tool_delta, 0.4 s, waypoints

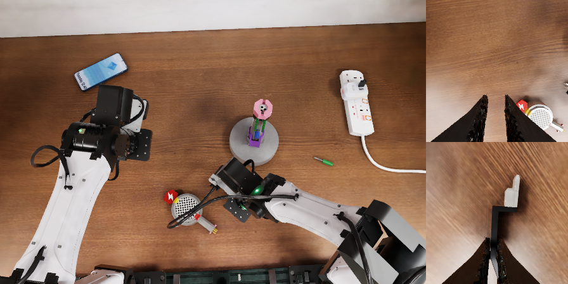R 54 891 174, -19 97 16, 63 0 78, 6. L -183 730 273, 4 94 34, 99 0 -13, 22. Camera 906, -1 94 35, 100 1 0

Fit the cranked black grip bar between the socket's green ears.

R512498496500504498513 L500500500500500500499
